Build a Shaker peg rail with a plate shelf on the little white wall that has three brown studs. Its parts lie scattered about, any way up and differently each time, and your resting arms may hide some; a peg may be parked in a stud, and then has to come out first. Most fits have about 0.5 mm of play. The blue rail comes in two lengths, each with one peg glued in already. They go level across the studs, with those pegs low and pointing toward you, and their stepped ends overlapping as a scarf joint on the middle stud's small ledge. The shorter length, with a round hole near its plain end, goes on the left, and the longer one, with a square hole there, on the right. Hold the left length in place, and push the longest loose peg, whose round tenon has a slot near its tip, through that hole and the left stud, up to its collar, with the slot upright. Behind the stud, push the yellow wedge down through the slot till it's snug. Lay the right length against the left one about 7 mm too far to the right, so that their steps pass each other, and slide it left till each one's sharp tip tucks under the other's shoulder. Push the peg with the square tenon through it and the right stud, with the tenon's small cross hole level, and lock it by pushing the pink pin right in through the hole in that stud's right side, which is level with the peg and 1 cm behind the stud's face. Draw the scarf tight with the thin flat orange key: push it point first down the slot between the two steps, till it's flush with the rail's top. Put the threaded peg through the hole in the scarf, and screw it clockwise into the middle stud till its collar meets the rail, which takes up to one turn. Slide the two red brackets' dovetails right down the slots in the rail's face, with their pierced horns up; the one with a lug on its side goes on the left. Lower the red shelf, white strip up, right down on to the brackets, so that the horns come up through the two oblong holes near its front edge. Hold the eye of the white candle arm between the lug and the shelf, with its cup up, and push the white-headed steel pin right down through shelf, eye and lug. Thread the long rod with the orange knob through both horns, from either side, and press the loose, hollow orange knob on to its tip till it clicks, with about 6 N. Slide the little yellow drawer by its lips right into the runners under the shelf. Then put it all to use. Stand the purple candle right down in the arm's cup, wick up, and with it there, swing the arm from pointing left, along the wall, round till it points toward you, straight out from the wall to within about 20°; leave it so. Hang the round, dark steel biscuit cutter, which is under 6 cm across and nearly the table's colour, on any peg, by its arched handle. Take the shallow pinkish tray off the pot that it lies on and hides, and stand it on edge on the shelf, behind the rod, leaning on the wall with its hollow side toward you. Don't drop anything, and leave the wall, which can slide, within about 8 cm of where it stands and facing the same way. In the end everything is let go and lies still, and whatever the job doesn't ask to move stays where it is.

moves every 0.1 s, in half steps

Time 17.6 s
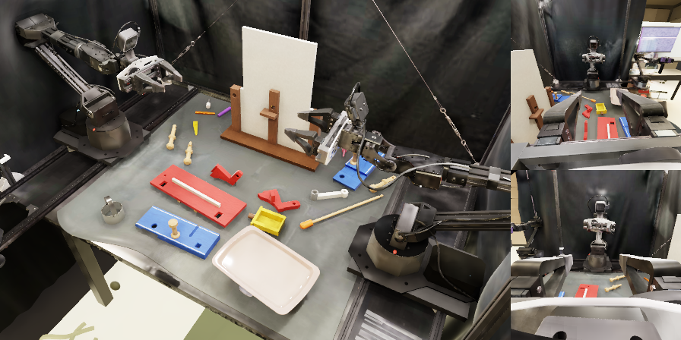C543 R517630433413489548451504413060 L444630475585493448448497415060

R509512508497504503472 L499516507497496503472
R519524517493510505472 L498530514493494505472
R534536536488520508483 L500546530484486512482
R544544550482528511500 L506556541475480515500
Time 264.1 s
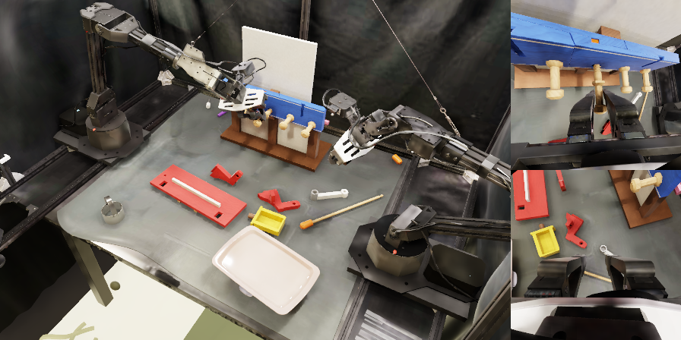C543 R546663437460580545429504430024 L502671495558574533578461451012

L516506536
L500500500500500500490
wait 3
L499502499
L497500494
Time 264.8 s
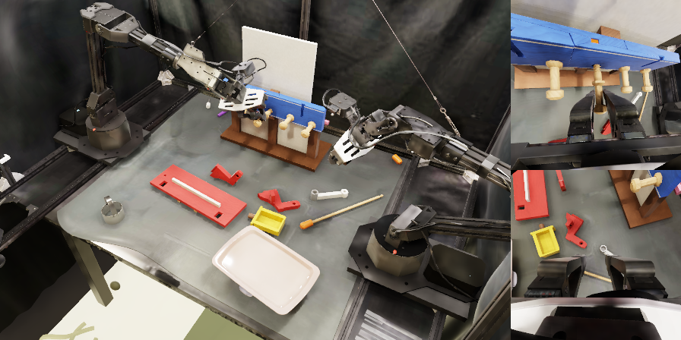C543 R546663437460580545429504430024 L502671495558574533578461451012

L494500492
L495500490
L492506490503498500490
L494508492503496500490
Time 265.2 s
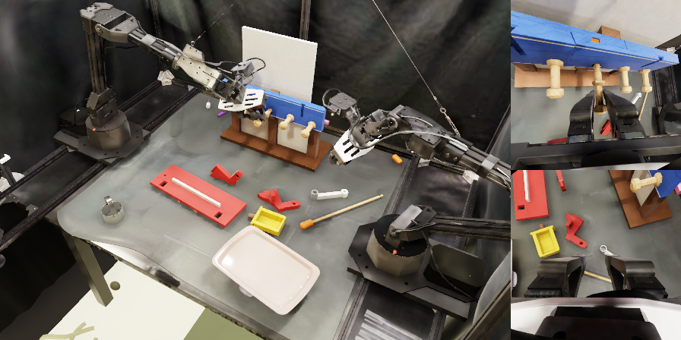C543 R546663437460580545429504430024 L502670495558574534578460452012

L494508492
L495510493
L497510494
L498510493
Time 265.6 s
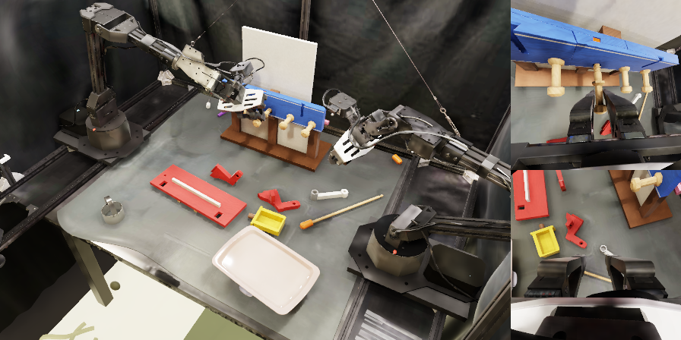C543 R546663437460580545429504430024 L502670495558574535579460453012

L497510494
L497510494
L497508494
L497508497
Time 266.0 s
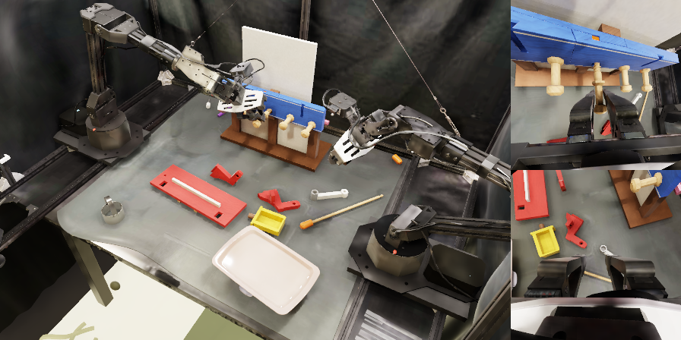C543 R546663437460580545429504430024 L502671494558573535579460452012

L497508497
L499506499
L499504501
L499504504
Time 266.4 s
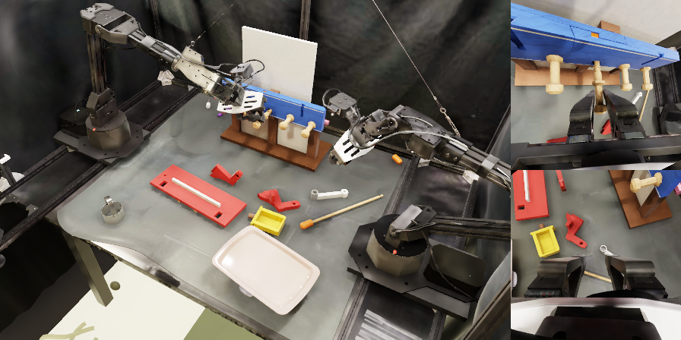C543 R546663437460580545429504430024 L501671493558573535579461452012

L499502504
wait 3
L500502506
L502500507
L503500508
L503500508
L503500511
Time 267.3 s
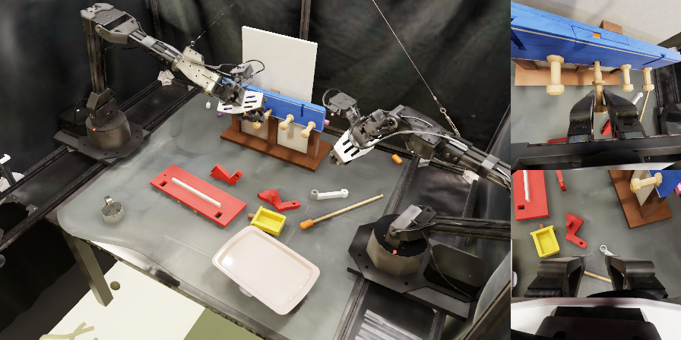C543 R546663437460580545429504430024 L502672494558574535579461452012

L503500508
L503500508
L503500508
L503500508
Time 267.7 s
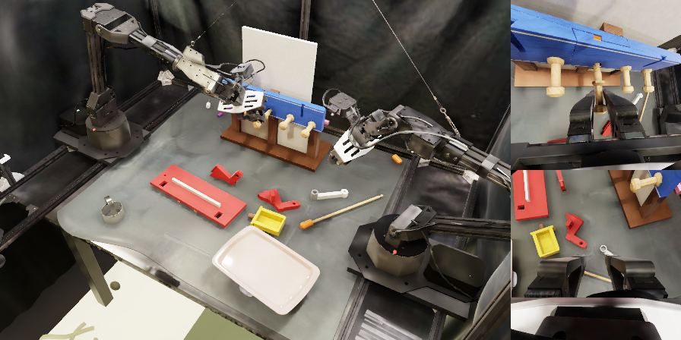C543 R546663437460580545429504430024 L502672495558574535579460453012

L503500508
L503500508
L503500508
L503500508
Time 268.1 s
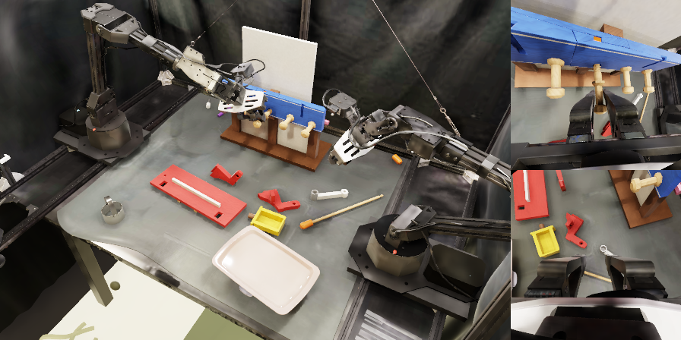C543 R546663437460580545429504430024 L502672495558574535579461452012

L505500510
L506500514
L508500515
L509500517
L510500519
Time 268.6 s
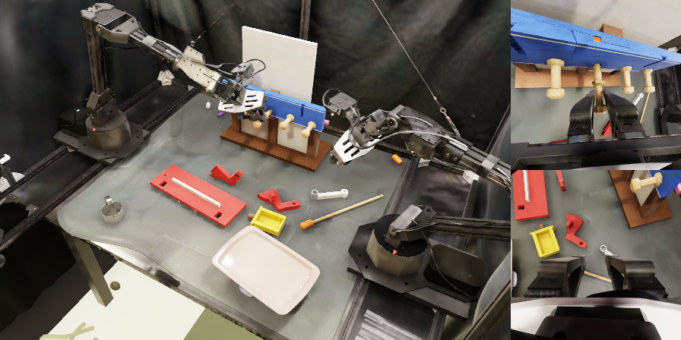C543 R546663437460580545429504430024 L502672495558574535578461452012

L500500500
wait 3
L501498496
L498498493500502500490
L495498490
L495498488
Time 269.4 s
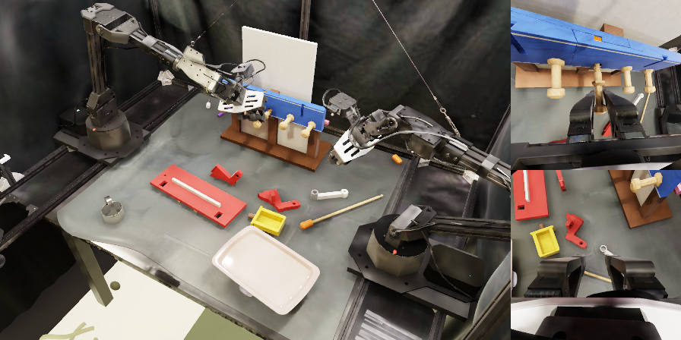C543 R546663437460580545429504430024 L502672495558574535579461452012

L497498489
L497498492496502502490
L497498494
L497498494
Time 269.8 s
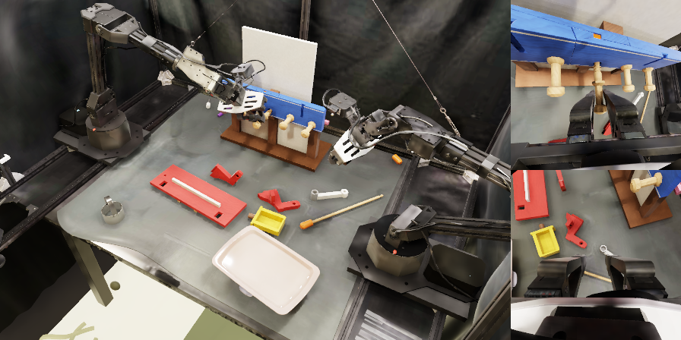C543 R546663437460580545429504430024 L502672494558574534579461452012

L498498496
L497498494
L498498496
hold
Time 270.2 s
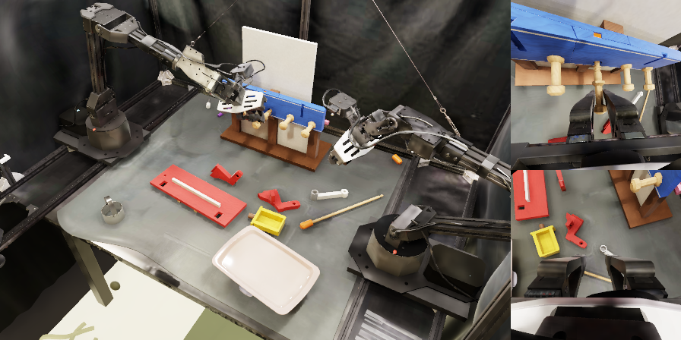C543 R546663437460580545429504430024 L501672494557575534579461452012

hold
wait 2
L501498501
L503498503
L504498504
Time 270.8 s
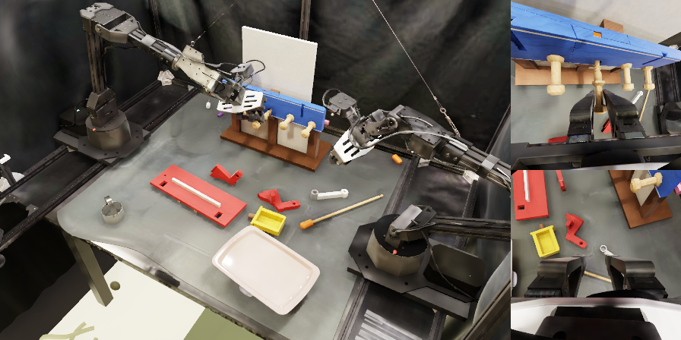C543 R546663437460580545429504430024 L501672494557575533579461452012

L505496507
L506496508
L506496508
L507496507
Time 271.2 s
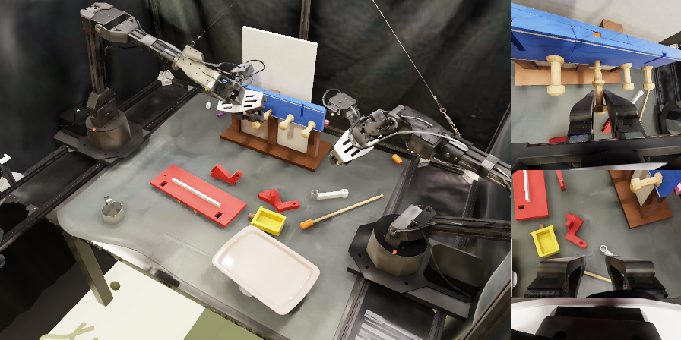C543 R546663437460580545429504430024 L501672494557575533578461452012

L509496508
L508496510
L508498512
L509498514
L509498514
L511498518
L514498521
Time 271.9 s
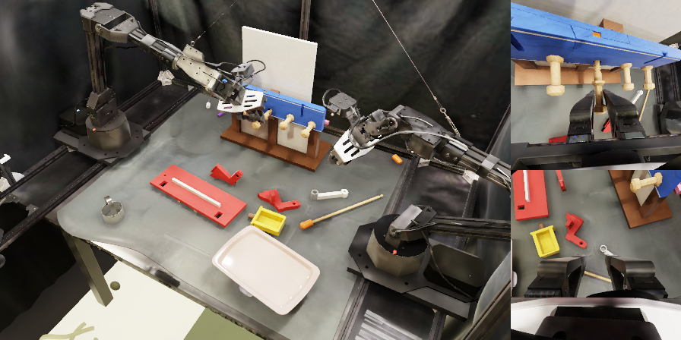C543 R546663437460580545429504430024 L501672494557576532578461452012

L514496523
L515496525
L516496528
L514496526
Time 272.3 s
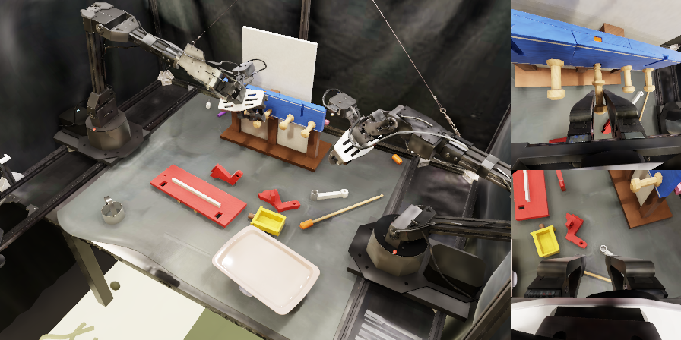C543 R546663437460580545429504430024 L502672495557576532578461452012

L514496523
L514498523
L516496528
L500500500500500500490
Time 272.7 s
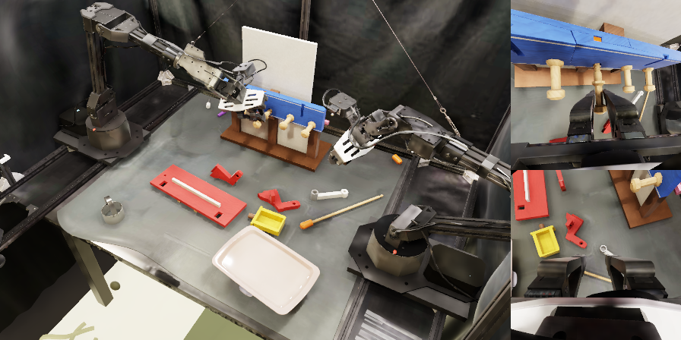C543 R546663437460580545429504430024 L502672495557576531578461451012

L500500500
hold
L502500507
L500500506
L502498504
L503496500
L500496497500498500490
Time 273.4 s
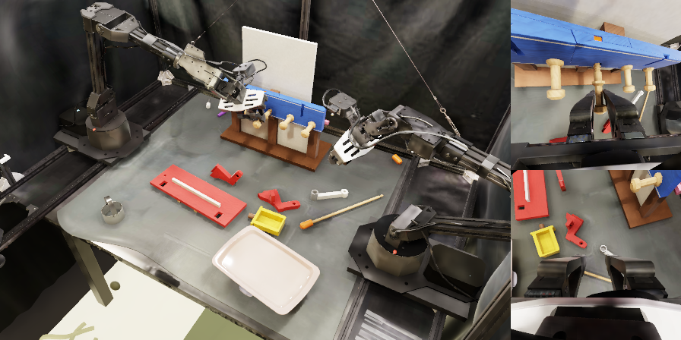C543 R546663437460580545429504430024 L502672495557576531578461452012

L501496496
L504494498
L504496498
L506496500
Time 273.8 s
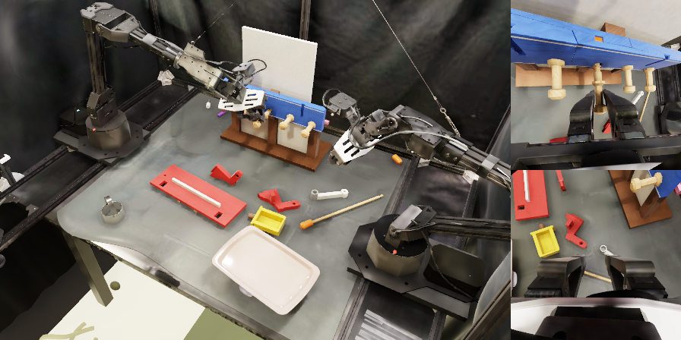C543 R546663437460580545429504430024 L502672495557576531579461452012

L506496503
L506498503
L506496503
L506496503
L506498505
L507498507
L507498507
L507498507
L507498507
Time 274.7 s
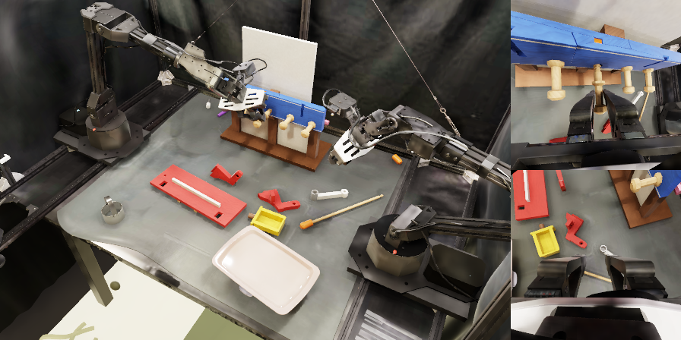C543 R546663437460580545429504430024 L502672495557576531579461452012

L507498507
L508498510
L509500511
L511500512
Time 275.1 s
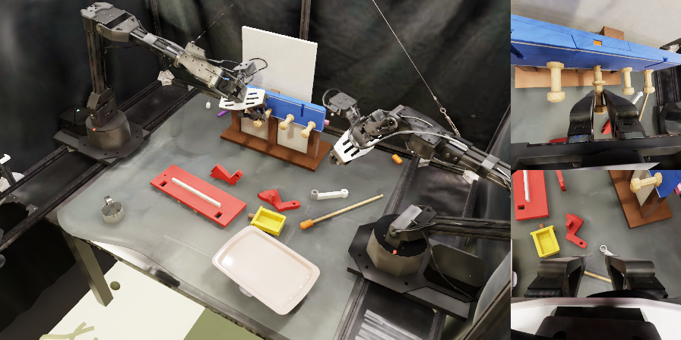C543 R546663437460580545429504430024 L503671496557576531579461452012

L509498514
L508500512
L509500511
L509498514
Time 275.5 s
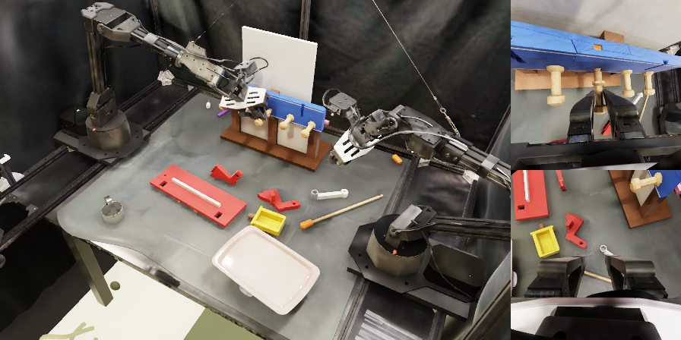C543 R546663437460580545429504430024 L503671497557576531579461452012

L511500515
L509500517
L511498518
L510500519500496500490
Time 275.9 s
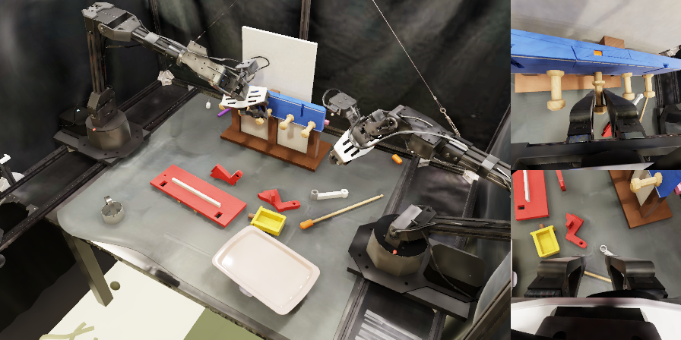C543 R546663437460580545429504430024 L504671499557576531579461452012

L510500519
L511498518
L510500519
L510498519
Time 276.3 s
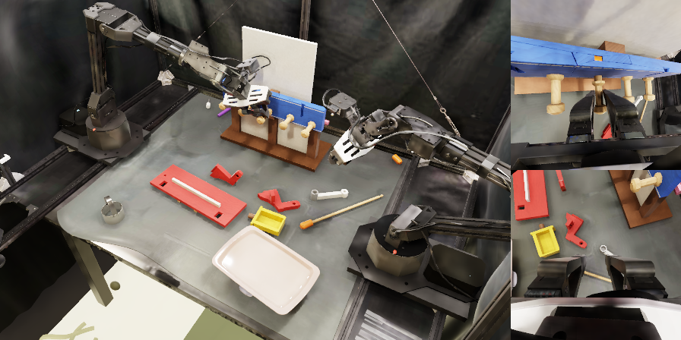C543 R546663437460580545429504430024 L505671500557576531579461453012

L508498521
L508500524
L510498522
L508498524
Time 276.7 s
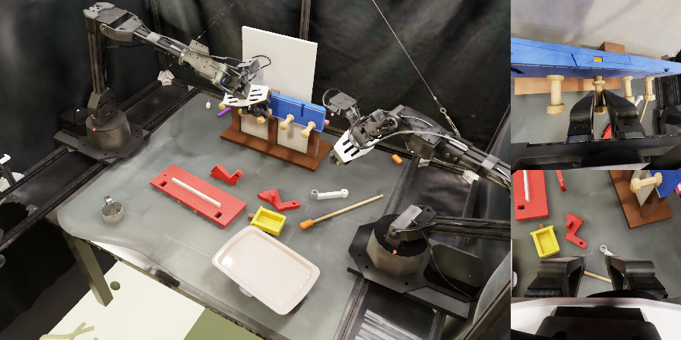C543 R546663437460580545429504430024 L505671500556577531579461452012

L500500500500500500490
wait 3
L502498504500500500514
L501498501500500500512
L501498501500500500510
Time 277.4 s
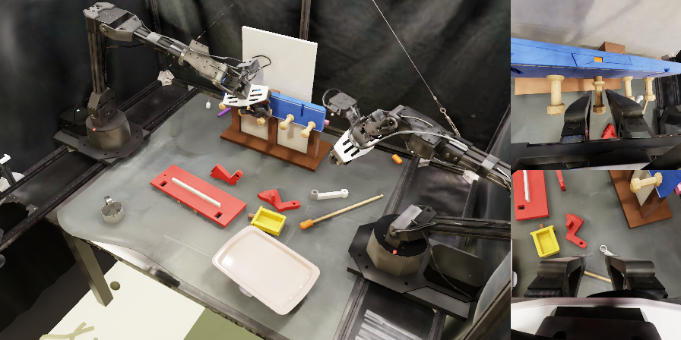C543 R546663437460580545429504430024 L505671500556577531579461452023

hold
L497494500
L494490497
L490484493
L488478492
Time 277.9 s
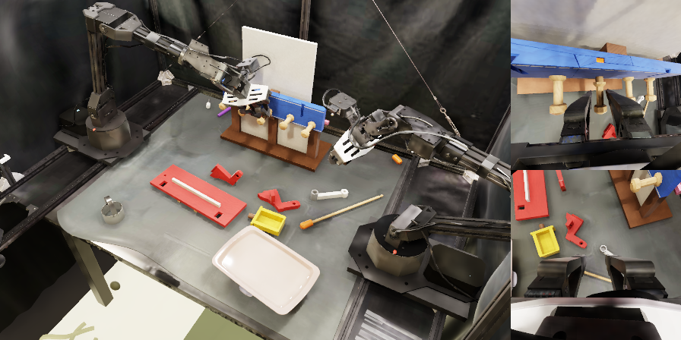C543 R546663437460580545429504430024 L504671500556577531580462453023

L482460490500498497500
L478448486503498497500
L477432484510484492500
L479420487514470488500
